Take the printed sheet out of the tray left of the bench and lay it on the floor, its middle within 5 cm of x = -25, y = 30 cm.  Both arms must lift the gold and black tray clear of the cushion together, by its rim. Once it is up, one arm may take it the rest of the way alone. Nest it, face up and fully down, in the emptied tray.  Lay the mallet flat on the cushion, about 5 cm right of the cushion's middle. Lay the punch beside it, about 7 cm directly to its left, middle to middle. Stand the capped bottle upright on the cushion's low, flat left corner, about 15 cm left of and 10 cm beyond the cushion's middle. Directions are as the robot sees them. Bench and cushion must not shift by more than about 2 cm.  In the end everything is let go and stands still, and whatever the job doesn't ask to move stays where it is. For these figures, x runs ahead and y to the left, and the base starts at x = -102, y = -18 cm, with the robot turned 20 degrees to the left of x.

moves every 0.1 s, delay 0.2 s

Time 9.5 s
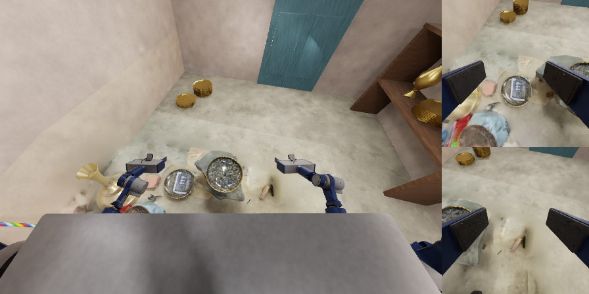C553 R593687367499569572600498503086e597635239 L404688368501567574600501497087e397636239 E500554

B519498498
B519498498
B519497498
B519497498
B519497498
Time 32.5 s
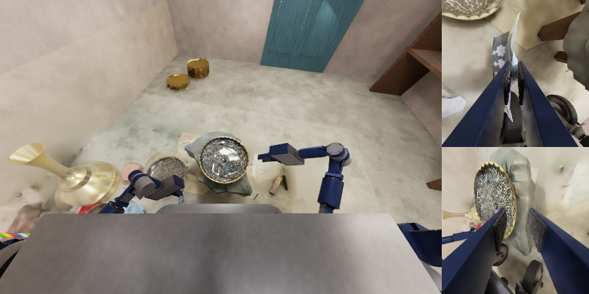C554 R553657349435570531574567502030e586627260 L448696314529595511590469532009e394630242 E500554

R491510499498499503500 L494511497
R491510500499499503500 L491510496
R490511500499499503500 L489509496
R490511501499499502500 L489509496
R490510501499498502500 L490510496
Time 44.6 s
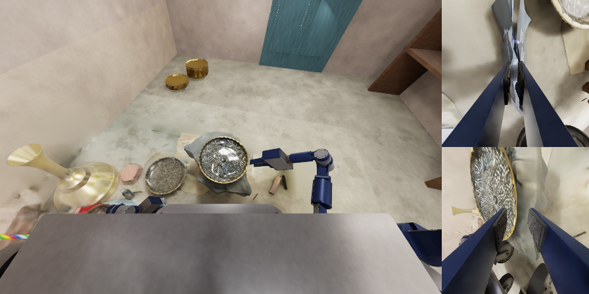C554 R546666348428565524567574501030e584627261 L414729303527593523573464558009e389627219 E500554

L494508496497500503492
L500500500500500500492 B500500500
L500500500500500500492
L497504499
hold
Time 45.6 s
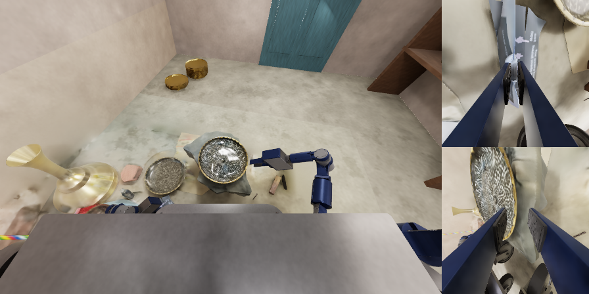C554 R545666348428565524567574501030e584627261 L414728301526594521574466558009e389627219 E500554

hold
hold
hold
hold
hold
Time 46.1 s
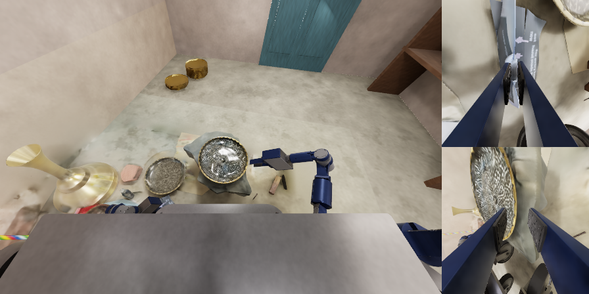C554 R545666348428565524567574501030e584627261 L414728301526594521574466558009e389627219 E500554

hold
hold
hold
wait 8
L504500503500499500492
L508500506500498500492
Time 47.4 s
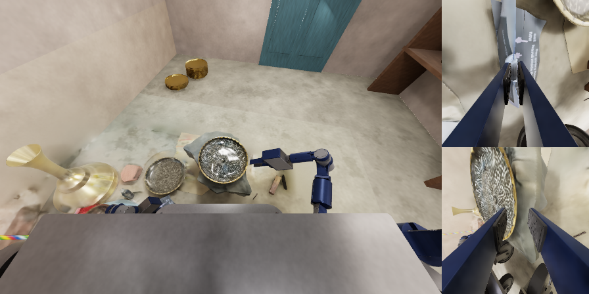C554 R545666348428565524567574501030e584627261 L414728301526594521574466559009e390627219 E500554

L509499507500497500492
L507499506
L506500505500498500492
L506500504
L506500504500499500492
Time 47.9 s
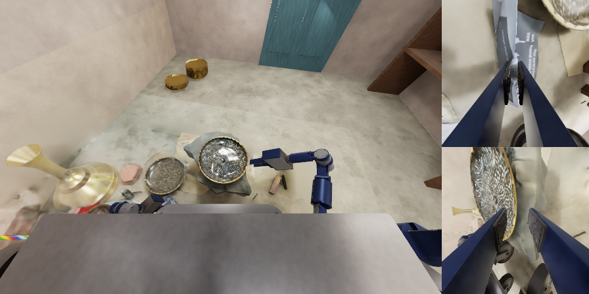C554 R545666348428565524567574501030e584627261 L417728304525594522571466561009e393628220 E500554

L505500504500498499492
L504500503
L504499503
L504499503500499500492
L503500502
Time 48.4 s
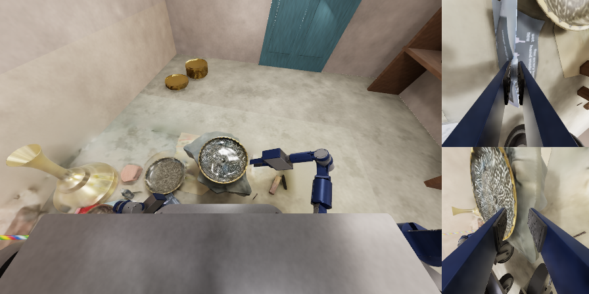C554 R545666348428565524567574501030e584627261 L420727306525594523570466563009e395629221 E500554

L503500502
L503500503500499500492
L503500502
L503500502
L503500502500499500492
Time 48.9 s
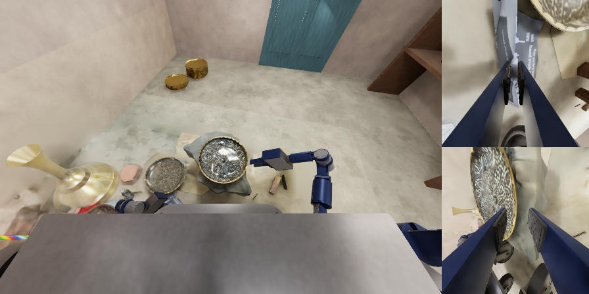C554 R545666348428565524567574501030e584627261 L421727307525594523569466564009e397629222 E500554

L503500502
L503501502500499500492
L503501503
L503500503500499500492
L503500502
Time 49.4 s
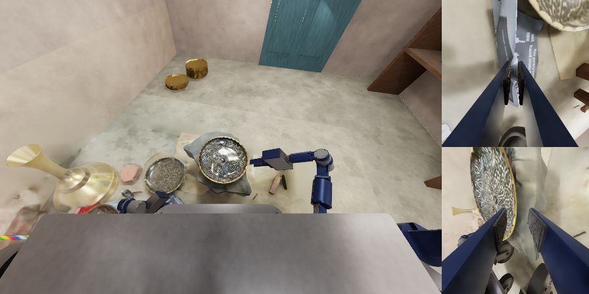C554 R545666348428565524567574501030e584627261 L423727308524594523568466565009e399630223 E500554

L501500501500499500532
L500500500500499500532
L500500500500500500515
hold
hold
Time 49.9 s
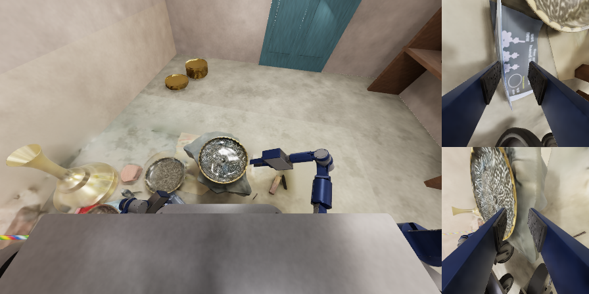C554 R545666348428565524567574501030e584627261 L423727309524594524567466566040e400630223 E500554

hold
hold
hold
hold
hold
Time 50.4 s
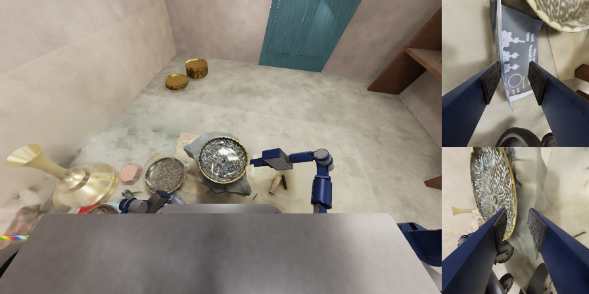C554 R545666348428565524567574501030e584627261 L423727309524594524567466566040e400630223 E500554

hold
L500495500
L499489499
L499487499
L499487499
L500486499
L500486499
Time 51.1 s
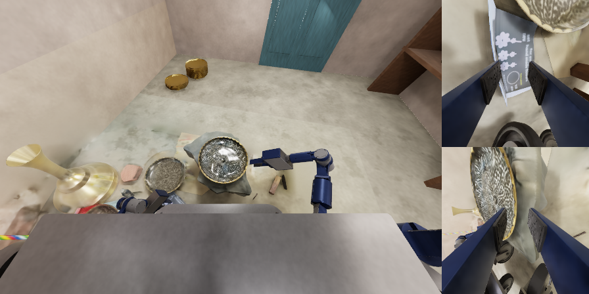C554 R545666348428565524567574501030e584627261 L423722309524594524567466566040e400629221 E500554

L499487499
L499492499
L500497499
hold
hold
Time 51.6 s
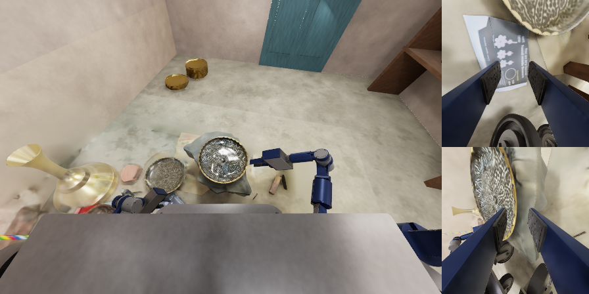C554 R545666348428565524567574501030e584627261 L423717308524594524567466566040e399629221 E500554

hold
L511487514503503497500e501502507
L540449547511511489500e506505525
L570403573520520483500e511506543
L582372575526527480500e514504553
L571374554527527483500e513501550
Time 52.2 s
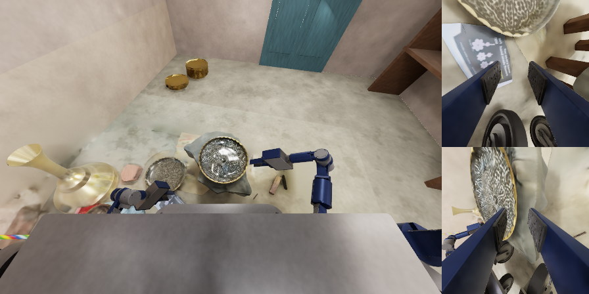C554 R545666348428565524567574501030e584627261 L444688329547582534571443541040e401630230 E500554

L545411528520518490500e508499533
L518464509508508496500e503499514
L503494502
hold
hold
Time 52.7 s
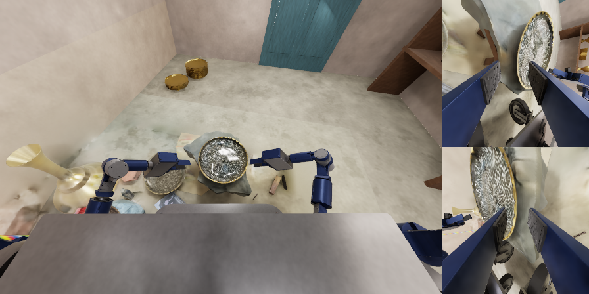C554 R545666348428565524567574501030e584627261 L460658341564566538568428510040e405631243 E500554

hold
R499501503 L505503501500500500490
R497502505 L510507503500499500490
R496503505 L511508503
R497503505501500500500 L510508503
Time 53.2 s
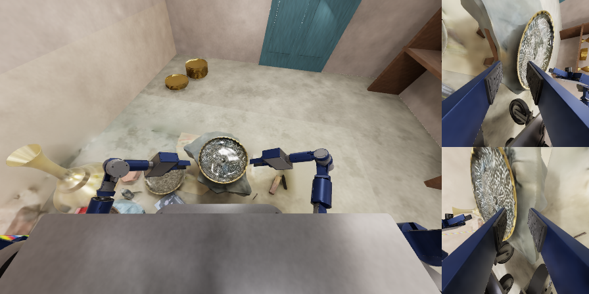C554 R545667349428565525567574501030e584627261 L462660341564566539568428510031e406631244 E500554

R497503506 L511508503
R497503506 L510508502
R496504504 L510508503
R495505502 L510508504
R494505502 L510508504
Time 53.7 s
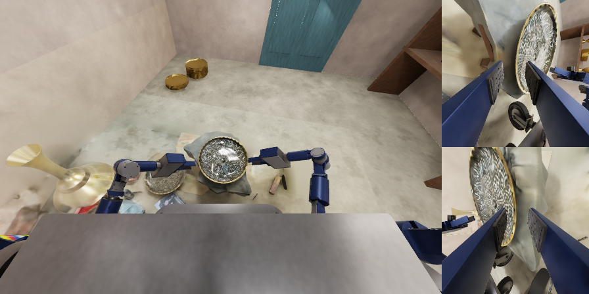C554 R543669352428565525567574502030e583626263 L468664343564566538568428511031e410631244 E500554

R495504503 L509509504
R495504502 L509508504
R496504502 L509507504
R496504502 L508507504
R496504501 L507506503
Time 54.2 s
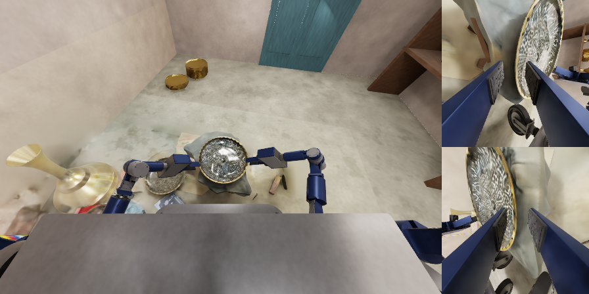C554 R541671353428565525567574502030e582626263 L472668345564566538568427511031e413631245 E500554

R497503501 L506505502
R498502501 L504503502
R498502501 L503503502
R498502501 L504504502
R498502501 L504504502
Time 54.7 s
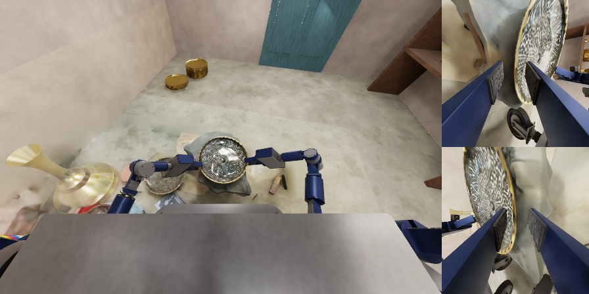C554 R539672353428565525567574502030e582625264 L475671346564566538568427511031e415631246 E500554

R498502501 L503504502
R498502501 L503503502
R498502500 L503503502
R498501500 L503503502
R498501501 L503502501
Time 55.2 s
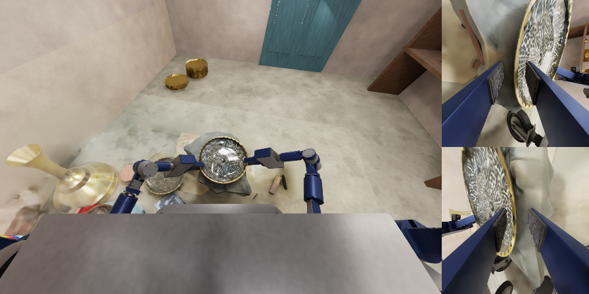C554 R538673354428565525567574502030e581625264 L477673347564566538568427511031e416630247 E500554

R499502501 L502502501
R499502500 L502503502
R499501500 L502503502
R498501501 L502502502
L502501501
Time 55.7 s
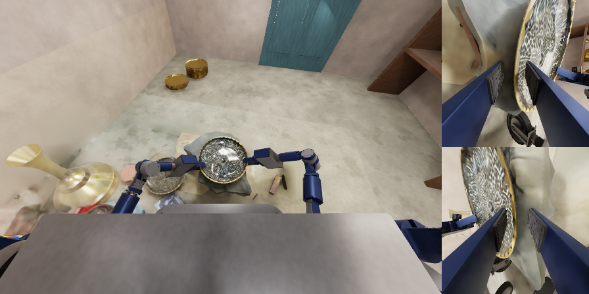C554 R537674354428565525567574502030e581625264 L478674348564566538568427511031e417630247 E500554

R499502501 L501500500500500501469
R498502501 L500500500500500501469
R497502501 L500501500500500500493
R497503501 L500501500500501500494
R499502500 L500500500501501501494
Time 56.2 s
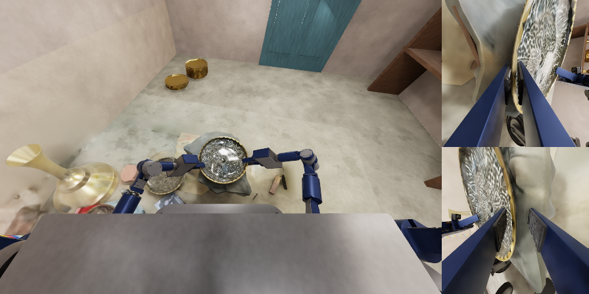C554 R536674354428565525567574502030e580625264 L479674348564566539568428511008e417630248 E500554

R500500500501500500470
R500500500501499500470
R500501500500500500492
R500500500499500500492
R500501499499500500492
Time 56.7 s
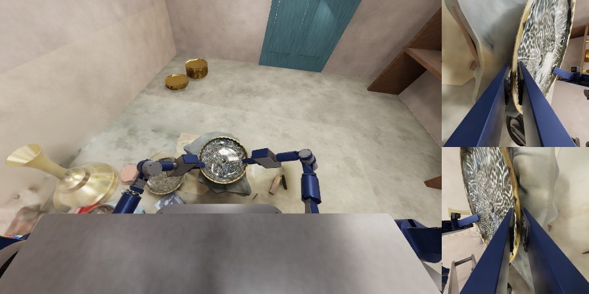C554 R535674355428564525567574504008e580625265 L479674348564566539568428511008e417630248 E500554

hold
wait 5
R500495500498500500492 L500495499498500499493
R500490500497500499492 L500489499496500499493
R500488500496500499492 L500487499494500499493
R500487500496500499492 L500486500495499499493
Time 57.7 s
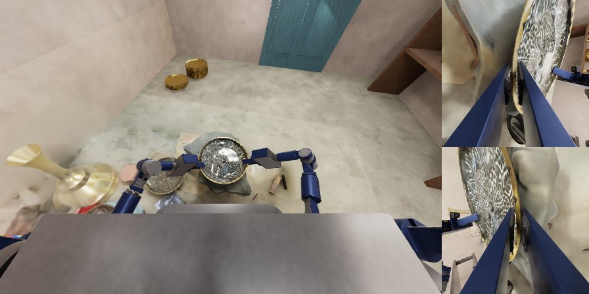C554 R535673353428566522568574501008e580624266 L479672347564568536568428513008e417630249 E500554

R501487500497500499492 L500486500495499499493
R501488501497500500492 L500486500494499499493
R500488501497500500492 L500485500495499499493
R501490501 L500489499496499499493
R501490501498499499492 L501489500495499499493
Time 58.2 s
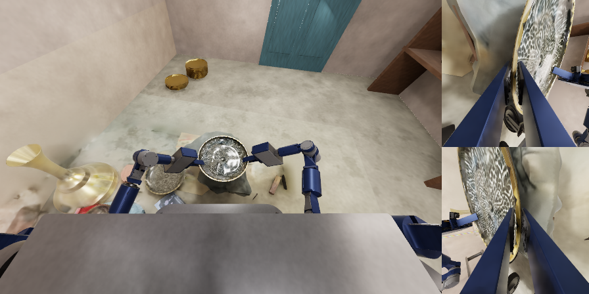C554 R535666353428568517568573494008e580623270 L478665347565570530568429518008e418628255 E500554

R501489500497499499492 L501487500494499499493
R501487501497499499492 L500485500494499499493
R501489501498499499492 L501487499495499499493
R501493501 L501493500497499499493
R501496501500500499492 L500498500
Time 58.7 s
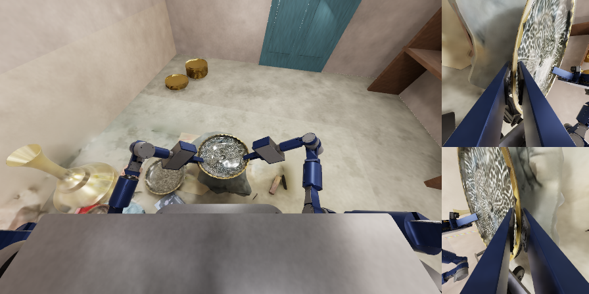C554 R535660352429569512568572489008e580621274 L478659347565572525568431524008e418627261 E500554

R501497501
R500497501500499499493
R500497501
R501496501499500500493
R501497501
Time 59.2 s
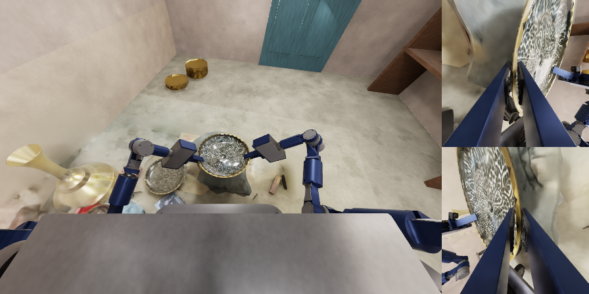C554 R536659352430571511570571488008e580620275 L479658347566571524567430525008e419626262 E500554

R500498501
hold
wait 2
R499499501500500500517
R499500501500500500517
R500501500502498500507
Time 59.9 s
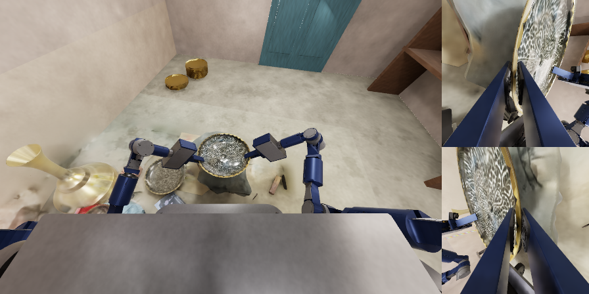C554 R536658353430571511570570486020e580619276 L478659347565572524568431524008e419626262 E500554

L502499501
hold
hold
R504496499
R508491498
R510490499
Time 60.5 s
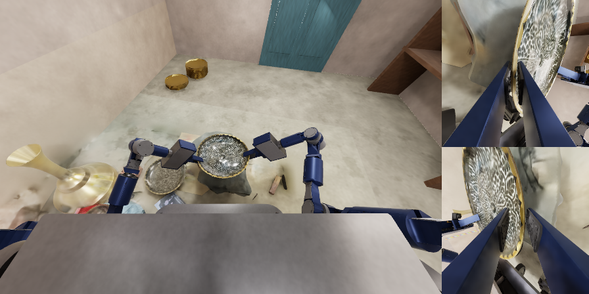C554 R536657353430571511570571488024e580619276 L478659347565572524568431525008e418626262 E500554

R510491499
R510491498 L494502498
R510491498 L489503497500499500493
R509491498500500500540 L487504496500498500493
R509491499500500500540 L487504496500497500493
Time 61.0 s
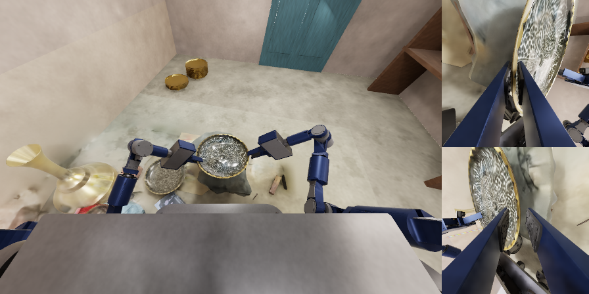C554 R542652352430571511570571488024e583619277 L476659346565572524568431525008e417627260 E500554

R511494499500500500517 L487504496500497500493
R513497498 L487504496500497500493
R512503498500501499500 L487504497500495500493
R510509498 L487505497500494500493
R510510498 L486505496499495500493
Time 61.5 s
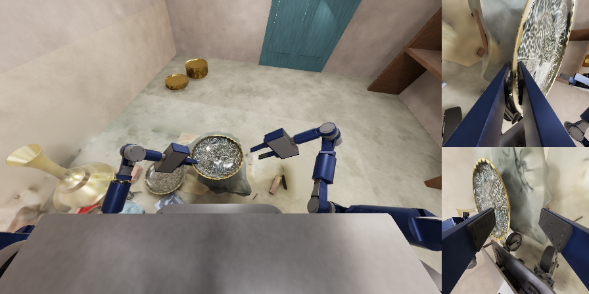C554 R547649352431571512570570488064e586619278 L469661344563572528566430529008e415629255 E500554

R510510499500501499500 L486504496499495500493
R510510499 L487504496500494500493
R509510498500501499500 L488504497500495500493
R509511498500501498500 L488504496500495500493
R508511499501501497500 L487504497500494500493
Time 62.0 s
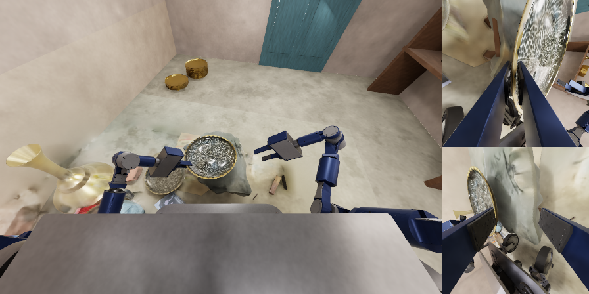C554 R553654351432572513571569487064e588620276 L462663342560572534562431536008e415630248 E500554

R508511499501502497500 L486505496500493500493
R508512498500502498500 L487505496500493500493
R508513498500502498500 L487505496500493500493
R508511499501502498500 L487505497500494500493
R508511499501502497500 L487505497500494500493
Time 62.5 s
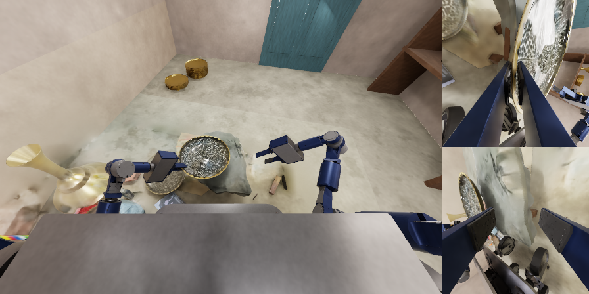C554 R557660350436575516573566485064e589622273 L455664341556572542557430543008e416631240 E500554

R508512499500503496500 L487505496500494501493
R509512498500503496500 L487505496500494501493
R509512498500503496500 L488506497500494500493
R508512499500503496500 L488506497500494500493
R508511499501503496500 L487505496500494500493
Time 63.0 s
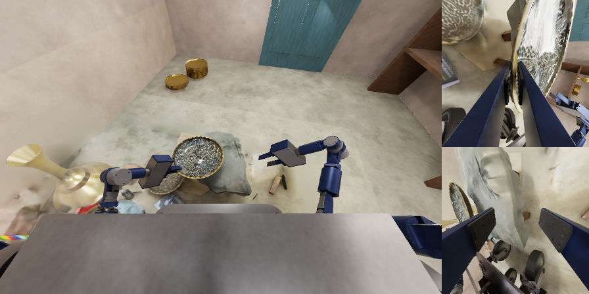C554 R562667350443579520577561481064e590625268 L447667339549572549552431550008e418631233 E500554

R508511498501503495500 L487505497500494500493
R508512498500504495500 L487506497499493500493
R508512498500504495500 L487506496499493500493
R508512499500503495500 L487506496500494500493
R508512499500503495500 L487507497500494500493
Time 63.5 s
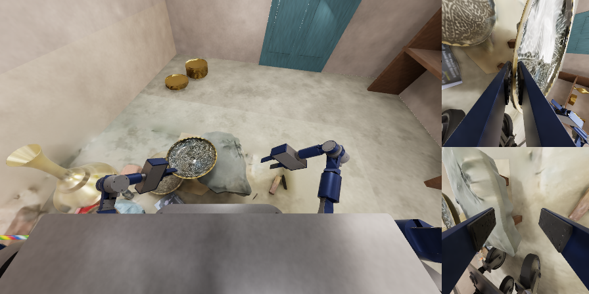C554 R567672349451584524581554476064e589626264 L441670337544572553546431556008e421630227 E500554

R508511498501504495500 L488506497500494500493
R508512498501504495500 L488506497500494500493
R508512498500503496500 L488507497500494500493
R508512499500503496500 L487507496500493500493
R508512499500503495500 L488506496500493501493
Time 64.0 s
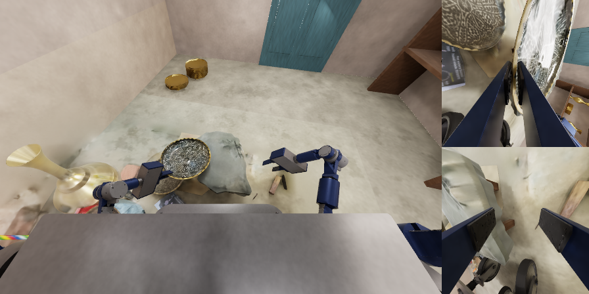C554 R571679349461588528584546471064e588628259 L434673335537572559538431561008e424629221 E500554

R508512498500503495500 L488506496500493501493
R508511498500502496500 L488507497500493500493
R508512499500502496500 L487507497500493500493
R508512499500503496500 L488507496500493500493
R507511498500503496500 L488507497500493500493
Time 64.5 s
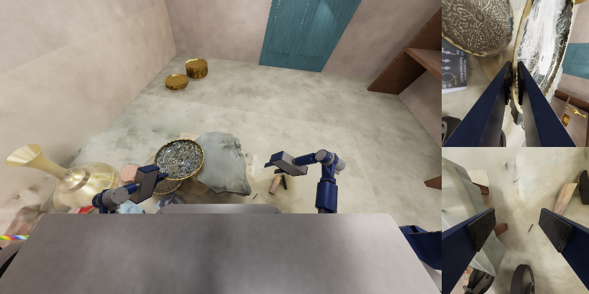C554 R576684349470590530586540467064e587628256 L428676334529572563531431565008e429627217 E500554

R507512498500502496500 L488508497500493500493
R508512499500502496500 L488508497500492500493
R508512499500503496500 L488508496500493500493
R508512498500503496500 L489508497500493500493
R508512498499503496500 L489509498500493500493
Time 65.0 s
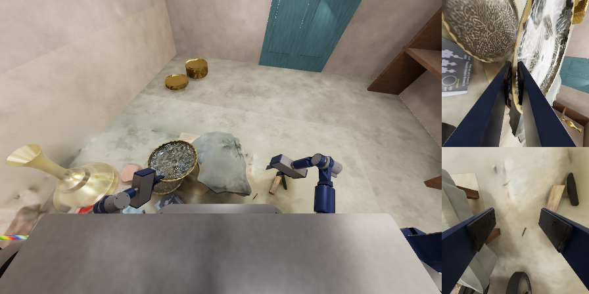C554 R580690348479592532586533462064e586629254 L422680332520572567522430568008e434624214 E500554

R508512498499503496500 L489509498500494500493
R508511498500502495500 L489509497499494501493
R508512498500502495500 L489509498500494501493
R507511499500503496500 L490508498500494500493
R507511499500503495500 L491509498500495500493
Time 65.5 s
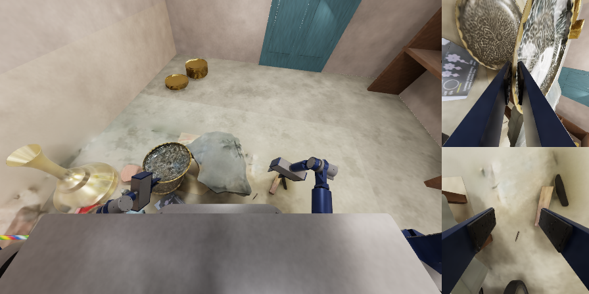C554 R584696347488594532587525457064e585629252 L416684331512572568514431571008e438623213 E500554

R508512498499503494500 L491511499500496500493
R508512498499503495500 L491512500
R508511499500503495500 L491511500500497500493
R508511499500503494500 L491510500500497500493
R508512498499503494500 L492511500500497500493
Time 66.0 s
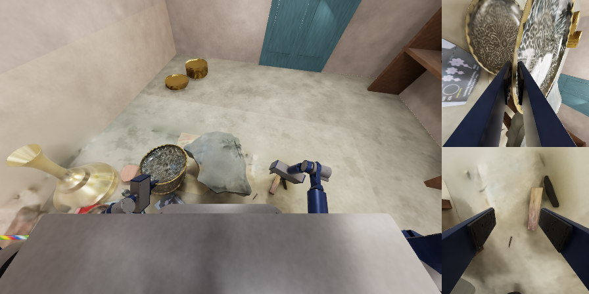C554 R589702347500595532586517452064e582629251 L412690330507572569508431572008e438622213 E500554

R507512499499502495500 L493512501
R507512499499502495500 L494512501
R507512499499503495500 L494512501
R506513499499502496500 L494513502
R506513499499502495500 L494513502
